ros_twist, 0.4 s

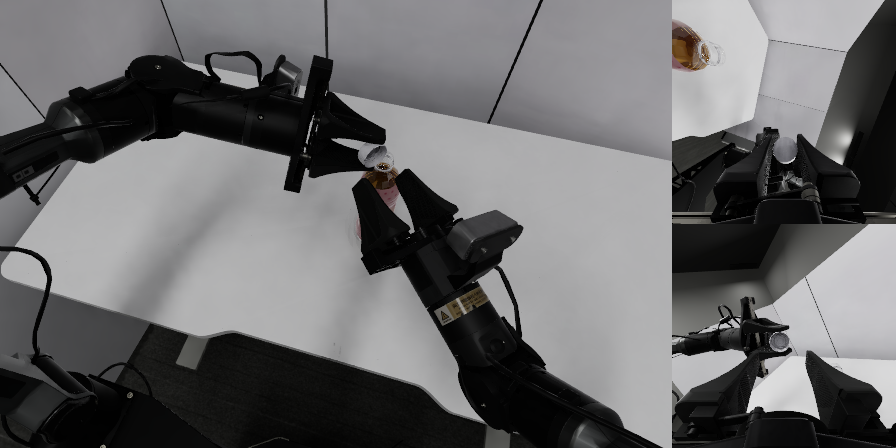R 289 -18 320, 70 69 19, 69 -59 -43, 59. L 323 13 337, 17 -96 -23, 24 -19 95, 29. Camera 20 -39 696, 48 14 -86, 28 -96 0

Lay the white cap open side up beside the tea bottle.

right_twist: {linear: {x: 0.021, y: 0.026, z: 0.009}, angular: {x: 0.00, y: 0.01, z: 0.00}}
right_gripper: {position: 0.058}
left_twist: {linear: {x: -0.001, y: 0.000, z: 0.001}, angular: {x: 0.00, y: 0.00, z: 0.00}}
left_gripper: {position: 0.000}
